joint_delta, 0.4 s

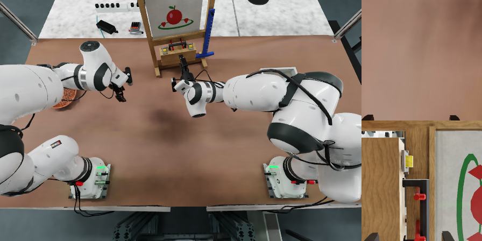R joints 72 37 -20 -106 -128 124 69, 578 23 227, 97 25 1, -2 2 100, 60. L joints 40 -18 -66 -148 -23 138 69, 399 354 154, 0 0 -100, -97 -23 0, 71. Camera -58 18 928, 36 1 -93, 0 -100 -1

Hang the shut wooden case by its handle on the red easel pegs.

R512482501472504472516501 L500500500500500500500499
